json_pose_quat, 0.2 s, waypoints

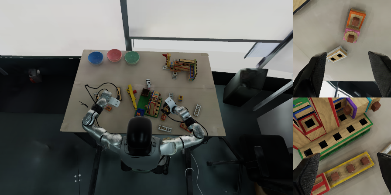R 327 -152 82, 50 51 -70, 71 -70 -1, 74. L 326 264 116, 23 19 -95, -94 30 -16, 54. Camera -180 -18 1139, 48 0 -88, 4 -100 2
{"right": {"position": [0.327, -0.152, 0.082], "rotation": [0.152, -0.851, -0.354, -0.357], "gripper": 0.074}, "left": {"position": [0.326, 0.264, 0.116], "rotation": [0.151, -0.592, 0.792, 0.010], "gripper": 0.054}}

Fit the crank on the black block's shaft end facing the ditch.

{"right": {"gripper": 0.076}, "left": {"position": [0.326, 0.272, 0.100], "rotation": [0.192, -0.531, 0.822, 0.078], "gripper": 0.053}}
